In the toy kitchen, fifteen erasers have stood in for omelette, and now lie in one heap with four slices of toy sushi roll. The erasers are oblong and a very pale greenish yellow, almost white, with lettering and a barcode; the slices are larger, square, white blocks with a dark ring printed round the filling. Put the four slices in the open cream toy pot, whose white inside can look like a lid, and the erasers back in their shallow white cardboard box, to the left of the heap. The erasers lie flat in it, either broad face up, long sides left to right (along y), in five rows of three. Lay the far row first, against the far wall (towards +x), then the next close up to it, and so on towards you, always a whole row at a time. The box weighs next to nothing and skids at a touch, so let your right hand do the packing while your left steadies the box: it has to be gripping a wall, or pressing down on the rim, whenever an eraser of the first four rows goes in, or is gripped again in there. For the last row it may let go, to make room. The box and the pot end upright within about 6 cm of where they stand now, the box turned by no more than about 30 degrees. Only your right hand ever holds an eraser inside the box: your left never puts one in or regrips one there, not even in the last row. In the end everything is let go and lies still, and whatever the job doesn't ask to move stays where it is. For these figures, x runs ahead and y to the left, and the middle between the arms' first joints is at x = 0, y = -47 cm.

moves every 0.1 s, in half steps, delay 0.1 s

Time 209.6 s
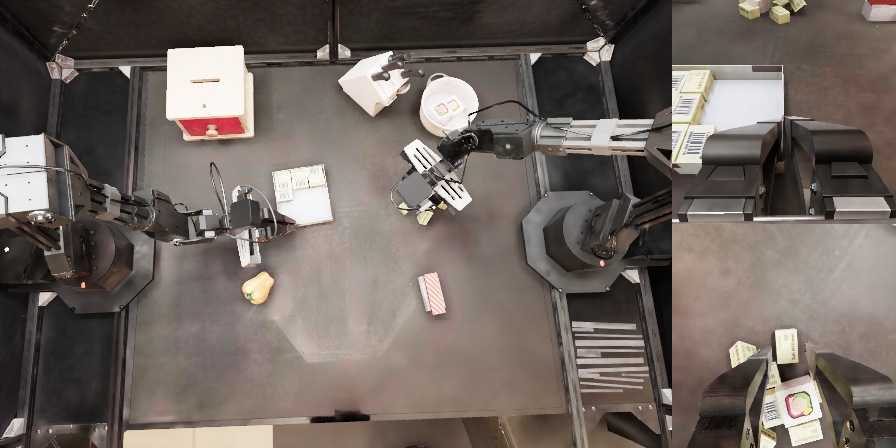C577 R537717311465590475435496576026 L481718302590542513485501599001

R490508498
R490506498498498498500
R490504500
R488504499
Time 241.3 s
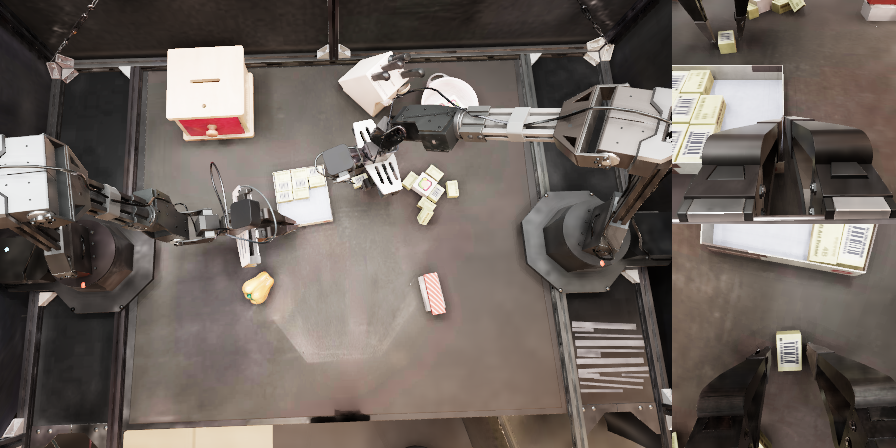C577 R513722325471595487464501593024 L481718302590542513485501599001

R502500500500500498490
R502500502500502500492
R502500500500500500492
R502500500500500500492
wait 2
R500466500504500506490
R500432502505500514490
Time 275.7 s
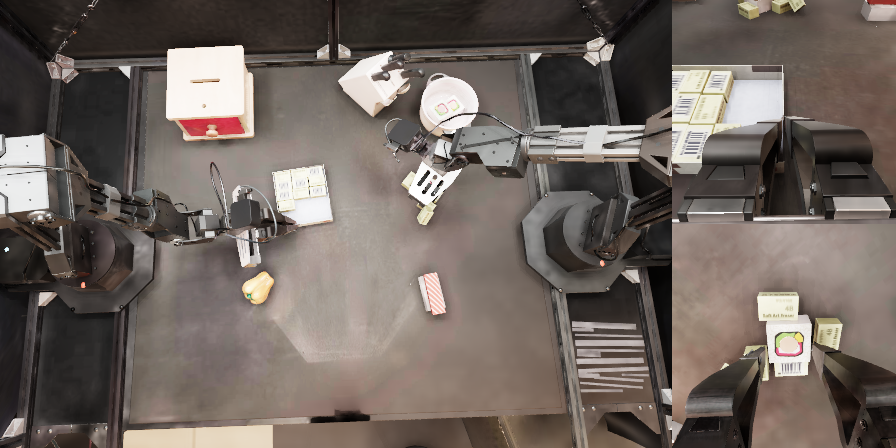C577 R548719322493600504560501580037 L481718302590542513485501599001

R490494502
R494496500
R496498500
hold
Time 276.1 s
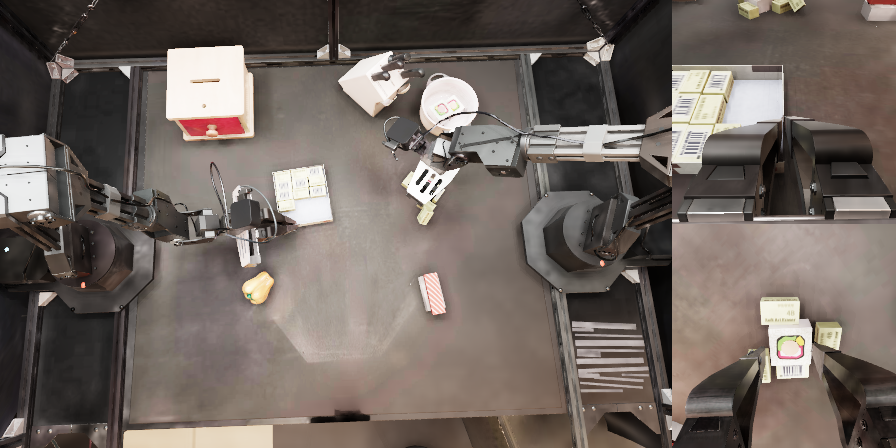C577 R546718323492600505560501580037 L481718302590542513485501599001

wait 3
R502500498500500498500
R504502498
R504502498
R504502498
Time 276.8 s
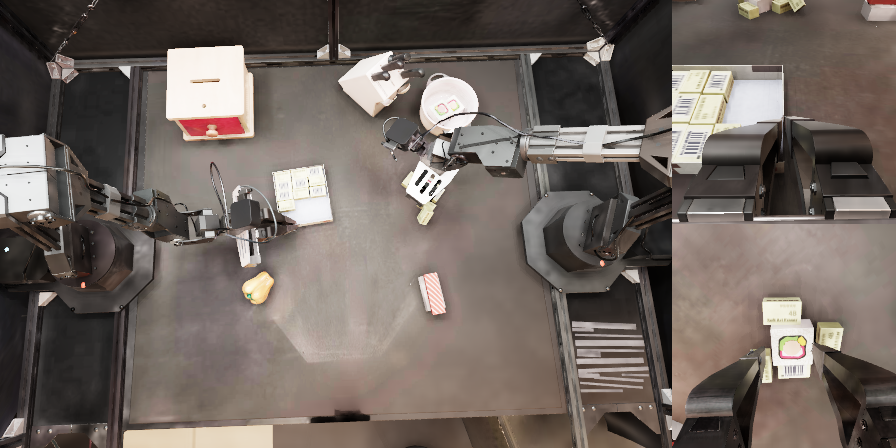C577 R546718323492600505560500580037 L481718302590542513485501599001

R502506500498498498500
R502512500498500496500
R502516500498500494500
R502516502498500494500
R504514500
R506514498
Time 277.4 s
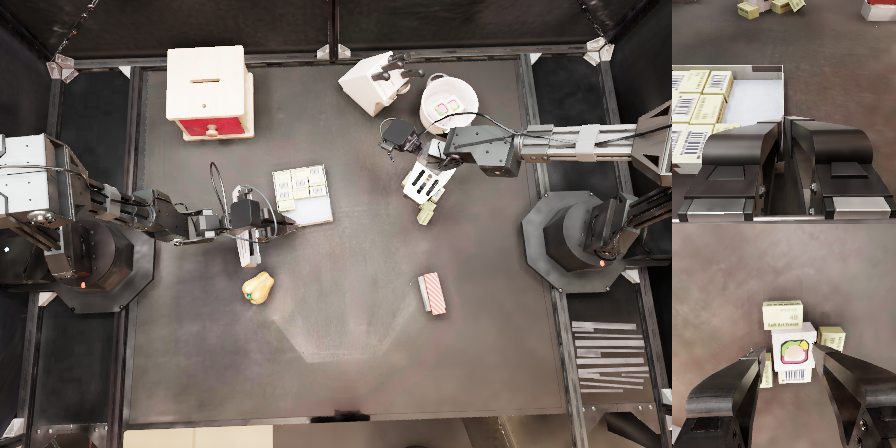C577 R545719323494600505560500580037 L481718302590542513485501599001

R508512498
R508512498
R508512498
R508512498
R508512498
R510512498
R510512498
R508512498
R510512496
R510512498
R510512496
R510512496
R510512498
R510488498500500504500
R508462498503500512500
R496448506496504502500
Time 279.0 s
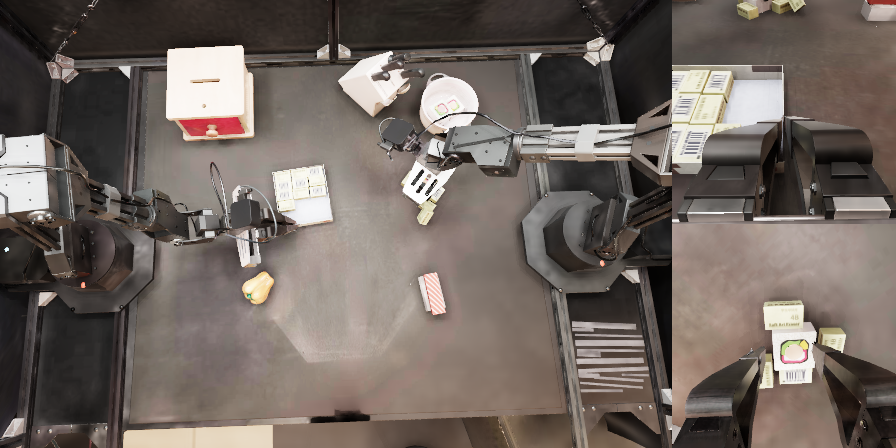C577 R545718323492600505560500580037 L481718302590542513485501599001

R483446515487506487500
R479470517485506483500
R483494517487504487500
R487506513490502490500
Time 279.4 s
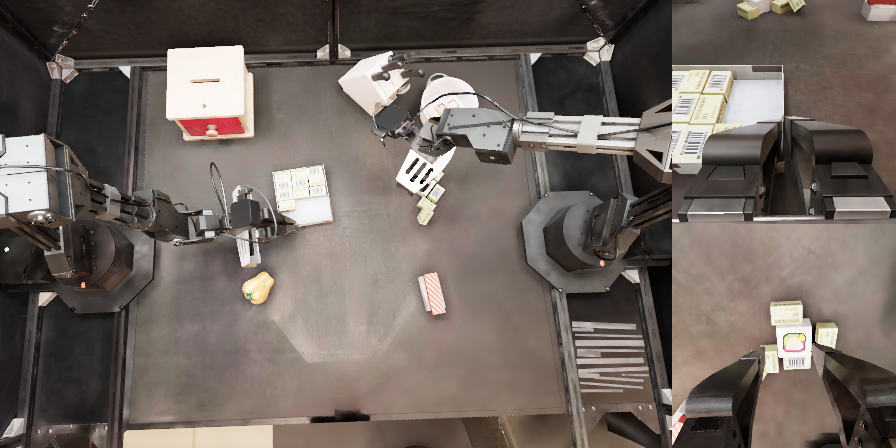C577 R542711324497600500561502579037 L481718302590542513485501599001

R489508512492504492500
R491508512492504492500
R491508512492502494500
R491506512492502494500
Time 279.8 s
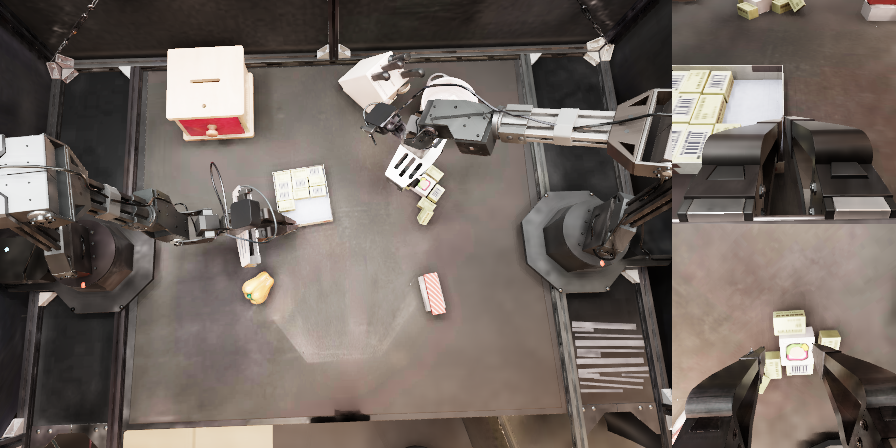C577 R539713326502600495562502578037 L481718302590542513485501599001

R494504510496502496500
R500502506
R502498506
R504498504
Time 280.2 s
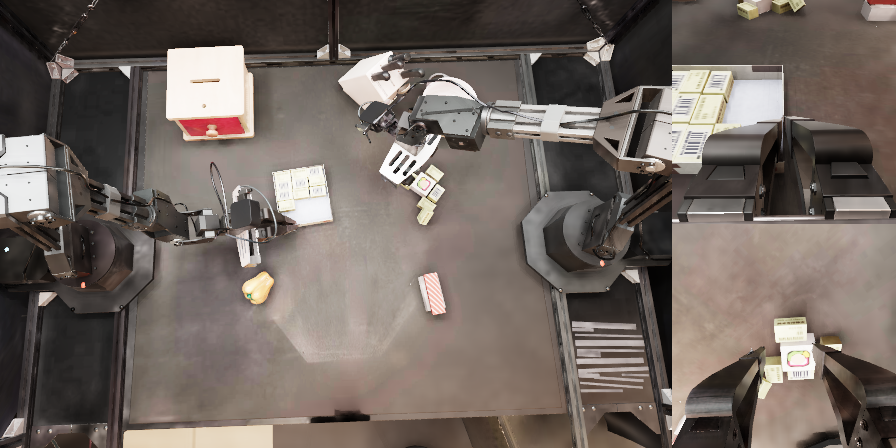C577 R538714326505600493563503578037 L481718302590542513485501599001

R504498504
R504498504
R502498504
R502498504
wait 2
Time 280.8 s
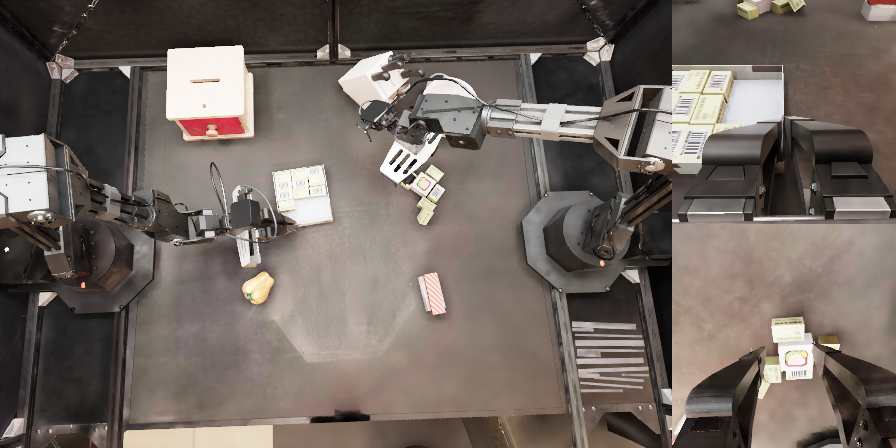C577 R539714327505600493563503577037 L481718302590542513485501599001

hold
hold
R514488491507498512511
R529476483517496523511
R535480482519496523506
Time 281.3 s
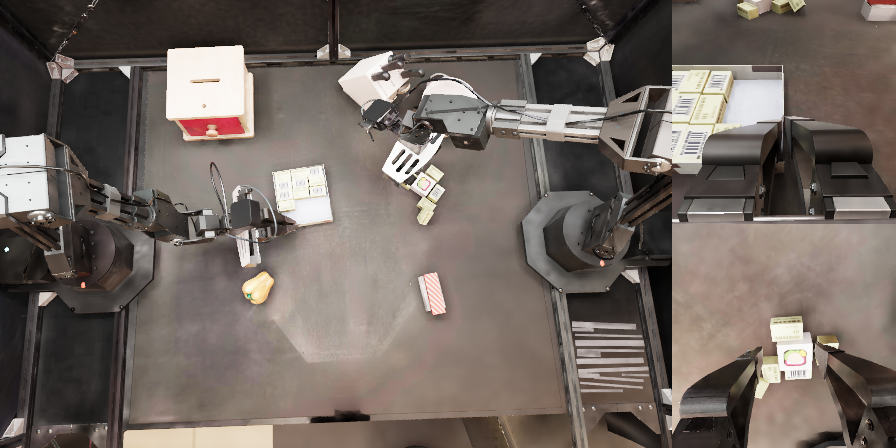C577 R540712327501600495563503577045 L481718302590542513485501599001

R529494481513496517500
R523504481509498512500
R521508485508498510500
R521508485508498508500
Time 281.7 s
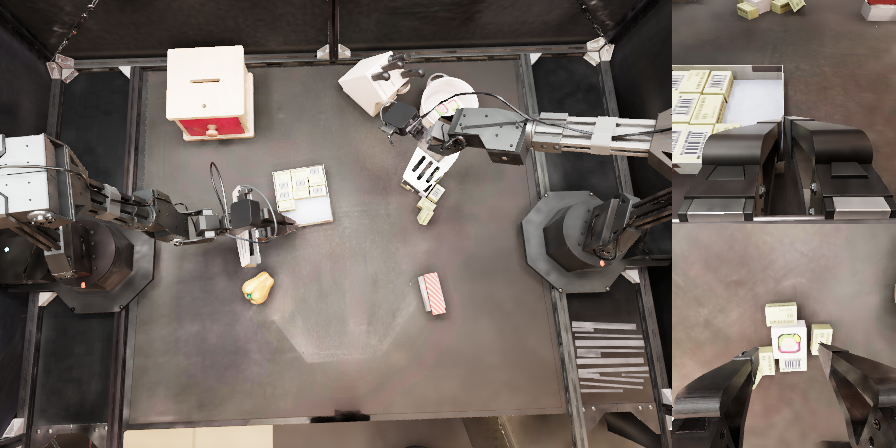C577 R544710325490599503562504579048 L481718302590542513485501599001

R519508485508498508500
R519508485506498506500
R513508487
R508506492
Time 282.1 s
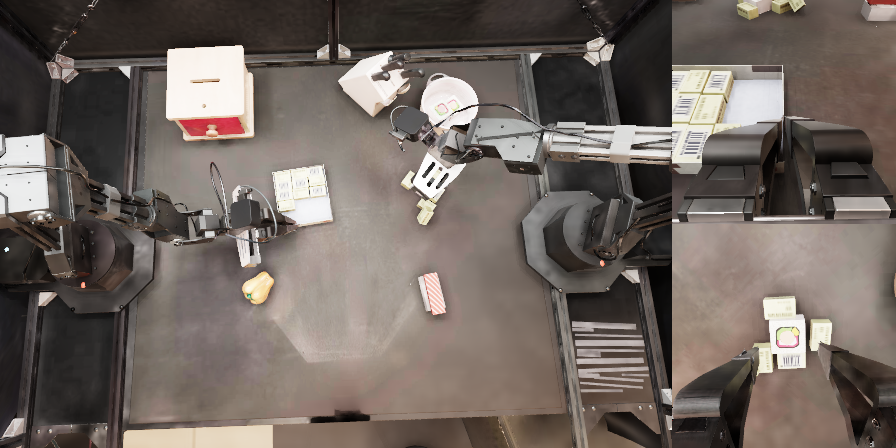C577 R546711324484598507561504579048 L481718302590542513485501599001

R506506492
R506506492
R506506492
R506506492
R504504494
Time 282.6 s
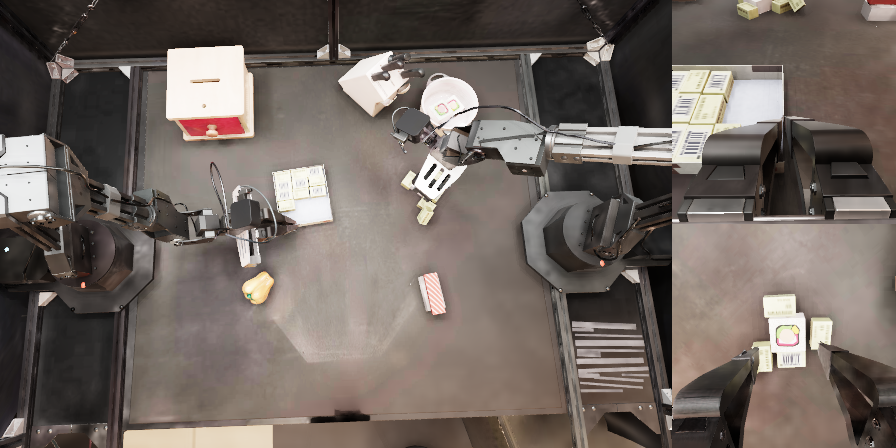C577 R546711323484598507561504579048 L481718302590542513485501599001

R502504496
R504502498
hold
hold
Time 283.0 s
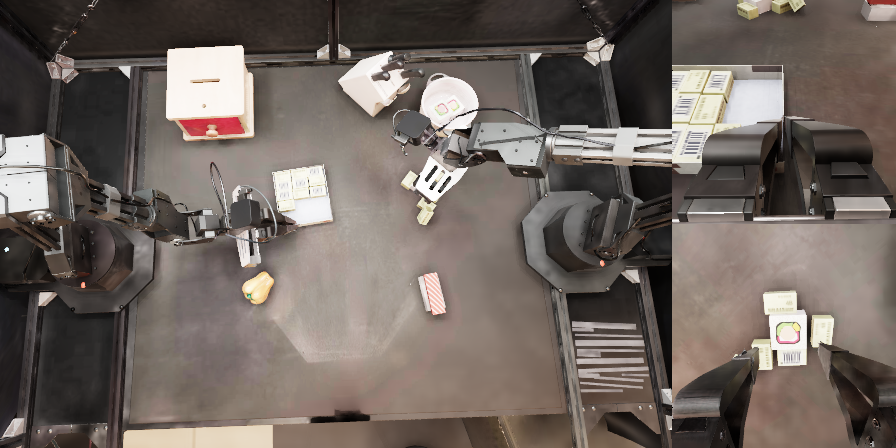C577 R547711323484598507561504579048 L481718302590542513485501599001

hold
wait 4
R490506506506500504490
R484512509510498508490
R484514509510498506494
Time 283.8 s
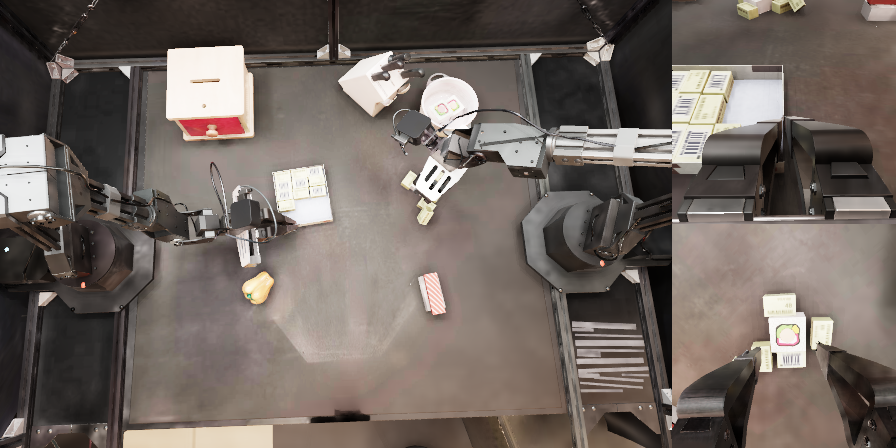C577 R546712323482598509561503579042 L481718302590542513485501599001

R490518506
R496524502500500496500
R500520500
R500520500498500494500
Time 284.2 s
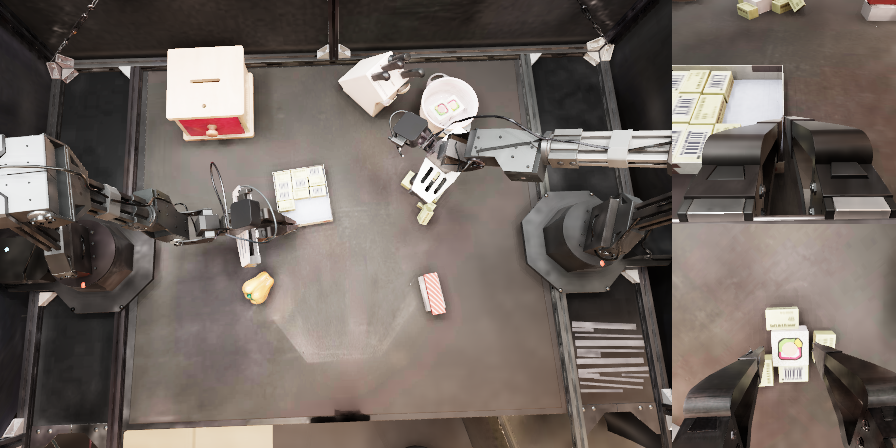C577 R544714324480597512560502580039 L481718302590542513485501599001

R500520500498500494500
R498516502
R496514502498502496500
R494512502
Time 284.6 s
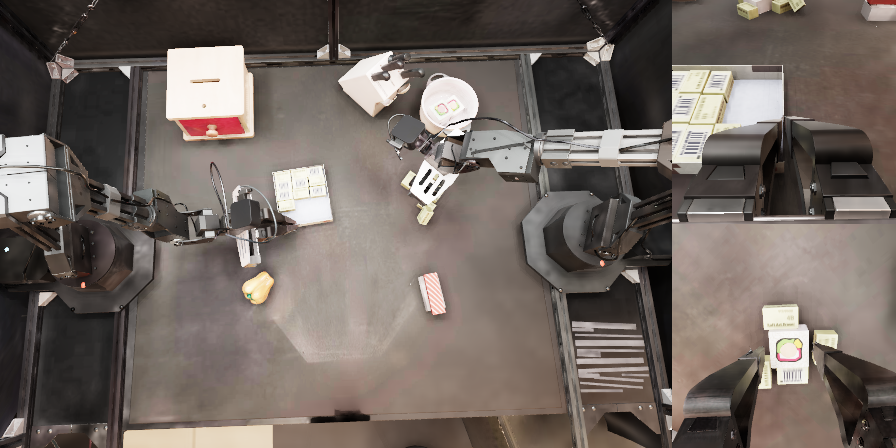C577 R545716324483598511560501580039 L481718302590542513485501599001

R494508504
R492504504
R492502504
R492500504
